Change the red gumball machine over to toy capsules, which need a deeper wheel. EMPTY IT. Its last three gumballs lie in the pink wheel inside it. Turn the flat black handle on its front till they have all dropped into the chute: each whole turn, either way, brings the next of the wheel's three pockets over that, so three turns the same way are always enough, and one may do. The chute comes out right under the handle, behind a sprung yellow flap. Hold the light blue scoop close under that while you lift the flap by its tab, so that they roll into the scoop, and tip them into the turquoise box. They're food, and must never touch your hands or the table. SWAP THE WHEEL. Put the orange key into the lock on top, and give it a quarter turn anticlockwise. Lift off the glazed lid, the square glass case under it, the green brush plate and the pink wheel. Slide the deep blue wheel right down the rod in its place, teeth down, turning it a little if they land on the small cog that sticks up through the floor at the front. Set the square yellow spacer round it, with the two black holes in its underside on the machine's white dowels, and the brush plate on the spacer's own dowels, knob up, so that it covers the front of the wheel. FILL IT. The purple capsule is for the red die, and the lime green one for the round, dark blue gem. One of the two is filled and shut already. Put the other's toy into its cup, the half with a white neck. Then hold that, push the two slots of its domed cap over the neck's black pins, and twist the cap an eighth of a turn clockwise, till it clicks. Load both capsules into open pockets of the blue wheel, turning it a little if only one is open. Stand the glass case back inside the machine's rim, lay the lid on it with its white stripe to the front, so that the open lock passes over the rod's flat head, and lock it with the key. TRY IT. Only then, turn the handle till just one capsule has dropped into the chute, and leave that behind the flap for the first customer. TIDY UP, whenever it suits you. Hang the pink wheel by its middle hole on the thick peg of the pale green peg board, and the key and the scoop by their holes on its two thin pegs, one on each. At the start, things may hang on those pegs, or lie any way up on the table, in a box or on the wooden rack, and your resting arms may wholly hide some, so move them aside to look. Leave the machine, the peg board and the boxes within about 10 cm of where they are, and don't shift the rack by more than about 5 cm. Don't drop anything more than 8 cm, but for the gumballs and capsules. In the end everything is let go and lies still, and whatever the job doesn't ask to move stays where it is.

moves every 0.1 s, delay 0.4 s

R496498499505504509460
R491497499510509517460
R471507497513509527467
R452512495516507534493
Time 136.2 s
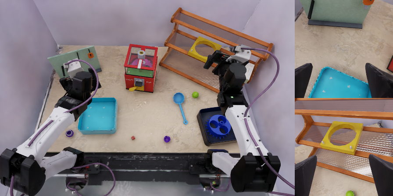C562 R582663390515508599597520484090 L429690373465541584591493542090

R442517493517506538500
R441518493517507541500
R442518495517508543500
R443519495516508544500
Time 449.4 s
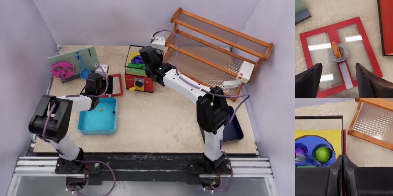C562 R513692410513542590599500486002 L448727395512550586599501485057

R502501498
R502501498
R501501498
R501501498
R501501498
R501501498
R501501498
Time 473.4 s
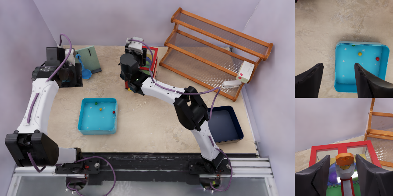C562 R495677413528501596596502472044 L421690371497582558600499507053

R557488441479494503500 L574464545538505496500
R572495448476493505500 L572462546539504495500
R580508455473494504500 L572460545539504494500
R580526460469493502500 L573460545539504494500
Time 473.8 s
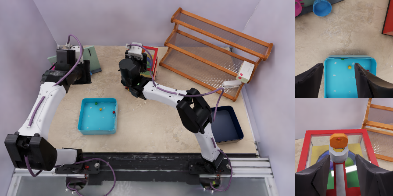C562 R497681402524510597597493477044 L437687379503567574600497499053

R576538461466491500500 L573464544538504494500
R573543460465489500500 L572471539534505495500
R572542459465487500500 L570475535532506496500
R571539459466487501500 L560481529527505497500
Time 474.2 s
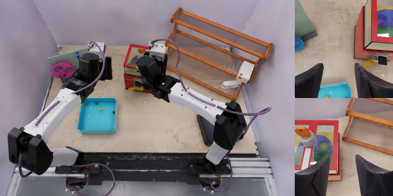C562 R520672390516528595599498483044 L461680390514539591599495487053

R570537460467486501500 L551485525523504498500
R569536463469487501500 L537486518517502498500
R569536465470488501500 L526483514513501498500
R559532471474491501500 L516477510510500497500
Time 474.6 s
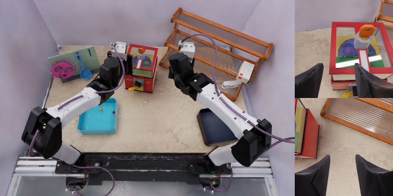C562 R543678383511551585599498489044 L481679399522517596597497478053

R550526476478492501500 L510476507508499497500
R531518485485494501500 L508480505506499497500
R520511493490495501500 L507485504505499498500
R508505497494496500500 L508488503504500499500
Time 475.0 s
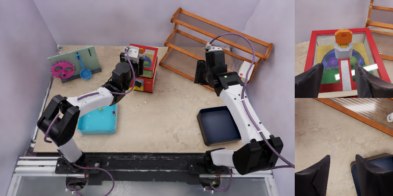C562 R572686375507574567600499491044 L492682403526506596596501473053

R502501498497496500500 L508488503504500499500
R500500499498497499500 L507491502503500499500
L504495502
hold
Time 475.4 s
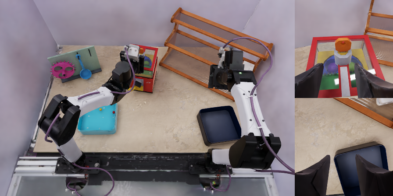C562 R582690371504582558600500493044 L492679404526503597597500474053

hold
hold
hold
hold
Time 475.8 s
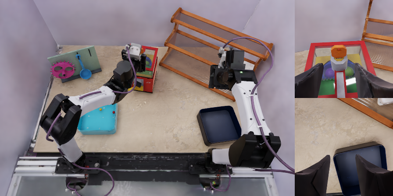C562 R582690371503582557600500495044 L494676405526500597597500474053

hold
hold
hold
L502501506502497500500
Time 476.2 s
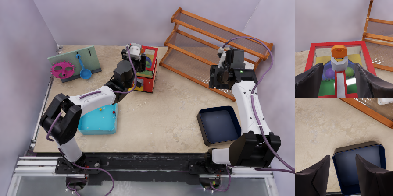C562 R582690371503583556600499496044 L494677405526500597597500474053

L503501511504495500500
L504502514506493499500
L503502511506494499500
L502497508505496499500
L500492508504497499500
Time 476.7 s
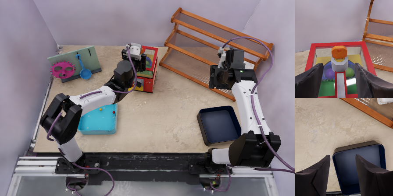C562 R582690371503583556600499496044 L494677406524499597597500476053

L501489508503498499500
L501492509
L500498509
L499502506
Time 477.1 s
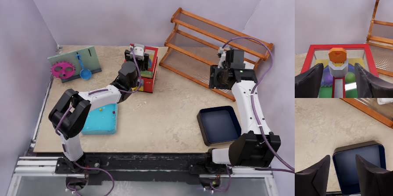C562 R582690371503583556600499496044 L495679409520496598598502480053

L498504504
L498503501
L498503501
L498503501
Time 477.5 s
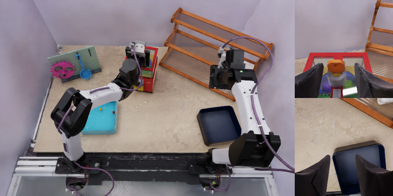C562 R582690371503583556600499496044 L497676412519493598598501481053

L497503501
L498503501
L498503501
L498503501
L498503501
L498502501
L499502501
L498502501
L499502501
L499501501
L499501500
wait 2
L499499500500500499460
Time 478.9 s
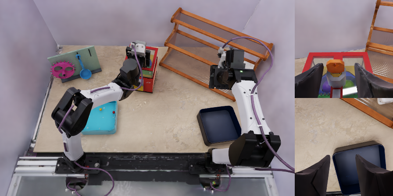C562 R582690371503583556600499496044 L497677412519494598598501481053

L500499500500500499460
L500499500500500499460
L501499500500500499473
L500499500500500499473
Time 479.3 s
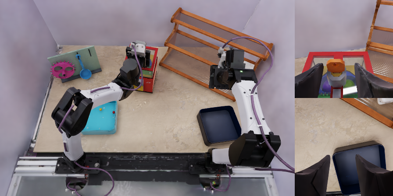C562 R582690371503583556600499496044 L497677412519494598598501481048

L500500500500500500473
L500496500
L500492500
L500488500
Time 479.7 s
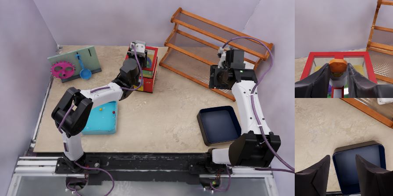C562 R582690371503583556600499496044 L496677412519494598598502482028

L500483499
L500478499
L499473498
L499473498503501498490
L499473497504501497490
L499473497505501496490
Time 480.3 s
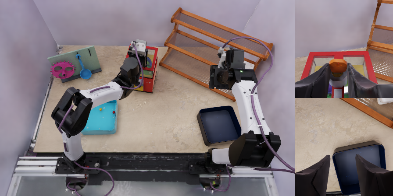C562 R582690371503583556600499496044 L497677413519497598598503482028

L499473497505501496490
L499473497505501496490
L499473497505501496490
L499474497505501496490
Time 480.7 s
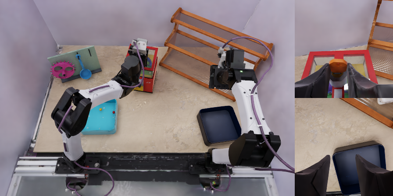C562 R582690371503583556600499496044 L497677413519499598598504482028

L499479497505500496490
L500489498503500498490
hold
L502508501
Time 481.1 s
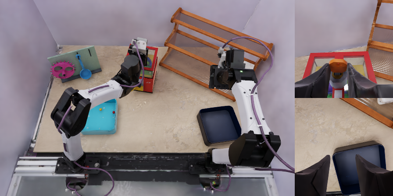C562 R582690371503583556600499496044 L497674413519497598598503482028

L501508501
L502508501
L501508501
L501508501
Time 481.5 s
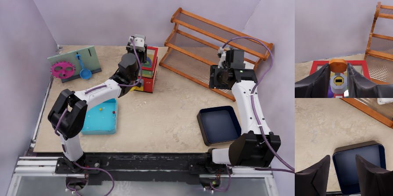C562 R582690371503583556600499496044 L496668412518492598598501482028

L501508501
L501508501
L501508501
L501508501
L501508500
L501505500
L500503499
L500502499
L500502499
L500502499
R486495511509509512500 L495497499498498500490
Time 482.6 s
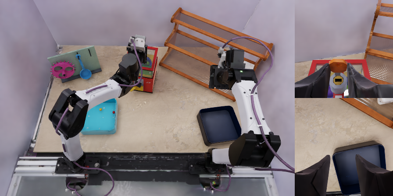C562 R582690371503583556600499496044 L497669412518493598598501482028

R472491521517518523500 L490492500497496499490
R452495520524525535500 L463495498496488497490
R436501512528528543500 L437495495496482495490
R425502507531529549500 L415501493496476493490
R426496509534531553500 L403507491496474492490
R430492511535533555500 L406514490497474492490
R433491511535533556500 L411523490496475492490
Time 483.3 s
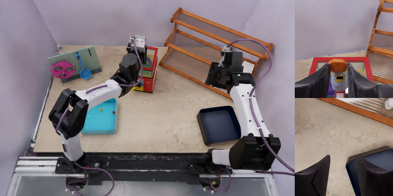C562 R575691375499575567597517481044 L494672412515496599599502485028

R437492508532531554500 L415528491497476492490
R442492506530529553500 L418527492499476491490
R451497505525528548500 L428530494499480494490
R458501503521526544500 L438534497499484496490
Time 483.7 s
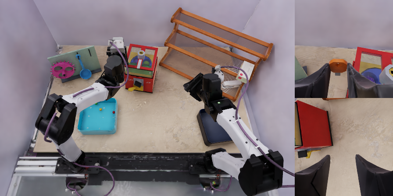C562 R547698372487550586570566472044 L463679410488503599599498512028

R467500503519525540500 L458522507500490497490
R472499502518524537500 L472514517501494497490
R474499503518524535500 L485505518501497497490
R470497505518523534500 L492494517503498497490
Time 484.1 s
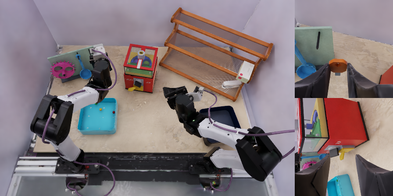C562 R523706371488529595535591477044 L440692409467510594594497533028

R462496509517521532500 L497484513505499497490
R459501509516519530500 L499484510505500497490
R462505512512515524500 L499488507504500497490
R466509513509511518500 L499490506504500498490
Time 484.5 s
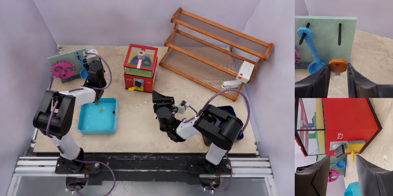C562 R510714372500515599508599485044 L432700412462513591592499539028

R480505511505508512500 L498490506504499498490
R490501509503506507500 L498490506503499498490
R499500503501504503500 L498491505503499498490
R502502500 L499493503
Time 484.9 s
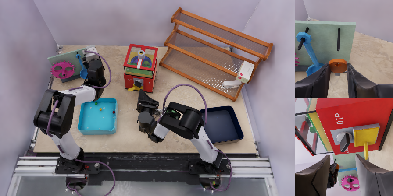C562 R494717376510503600483598499044 L432698413462512592592497539028

R503506499 L500498501
R503507499
R502508499
R502507499
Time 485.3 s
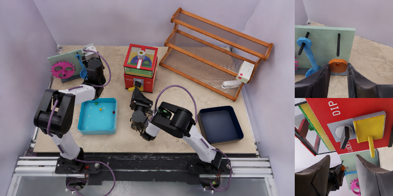C562 R490716379513500599475597504044 L431696414461510592592495539028

R501505499
R500504499
R500503499
R500503499
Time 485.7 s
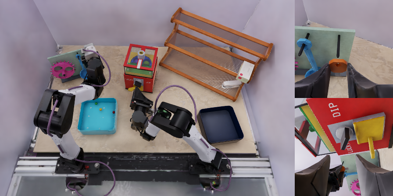C562 R491717379515500599475597504044 L431696414461510592592494539028

R499503499
R500502499
hold
hold
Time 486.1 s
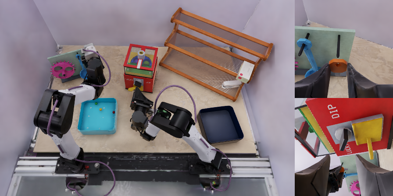C562 R491717379515500599475597504044 L431696414461510592592494539028

hold
hold
L499500502
L498500505
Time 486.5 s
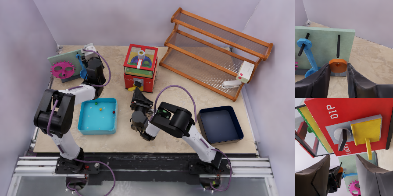C562 R491717379515500599476597503044 L431696414461510592592494539028

L497500507
L496500507500501501490
L496501505
L497502502
L498501502
hold
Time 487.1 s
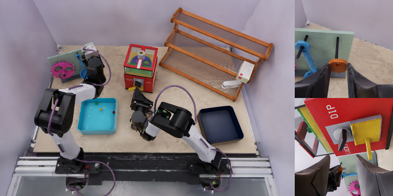C562 R491718379515501599476597503044 L431695415461509592592494539028

hold
hold
hold
hold
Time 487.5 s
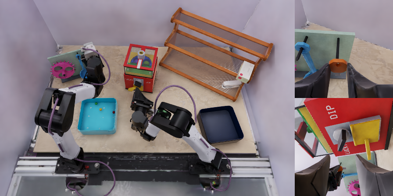C562 R491718379515501599477597503044 L431696416462509592592494539028

hold
hold
L499499503
L498500505
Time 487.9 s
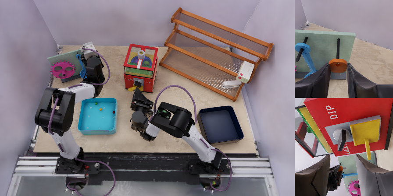C562 R491718379515501599477597503044 L430696416462509592592494539028

L497500506
L498499508
L497498508500500500490
L498499507
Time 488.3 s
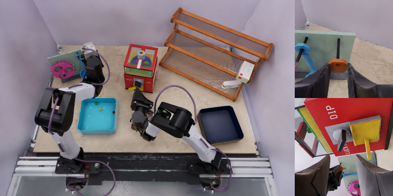C562 R491718379515501599477597503044 L430696417462509592592495539028

L498499507
L498499507
L498499507
L497499508
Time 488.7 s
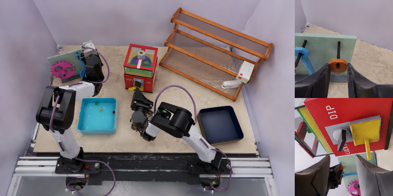C562 R491718379515501599477597503044 L429696419462509592592495539028

L497499508
L498499507
L499498505
L500498502
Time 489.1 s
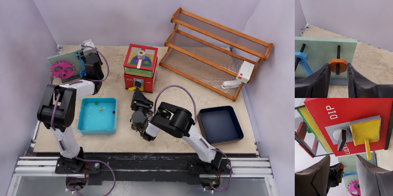C562 R491718379515501599477597503044 L428697421461509592592495539028

hold
hold
hold
hold
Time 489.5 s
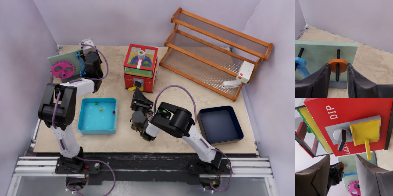C562 R491718379515501599477597503044 L427697423462509592592495539028

hold
hold
hold
hold
hold
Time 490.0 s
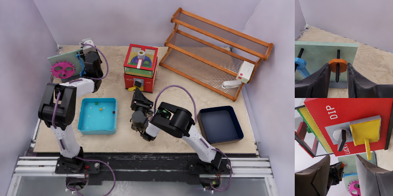C562 R491718379515501599477597503044 L427697423462510592592495539028

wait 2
L500499500500500500537
L500499500500500500537
L500499500500500500534
L500501498
L499502498
L499502498
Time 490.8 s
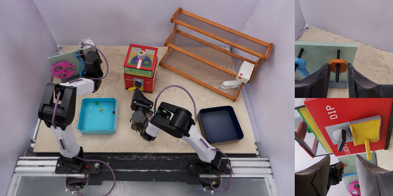C562 R491718379515501599477597503044 L427697424462510592592495539045

L499502498
R500499508501501505500 L503498489
R500499514501501509500 L506495483
R499499518502501511500 L508493477
R499500518501501509500 L505496480
R498503516501500505500 L508500482
